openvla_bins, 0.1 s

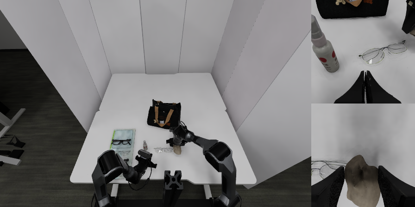R 145 291 984, 2 58 81, 100 -4 0, 51. L -32 352 936, 39 -18 90, 90 27 -33, 0. Camera 973, -2 -69 -72

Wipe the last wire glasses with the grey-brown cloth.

136 130 129 127 120 118 101 128 128 128 128 128 128 0
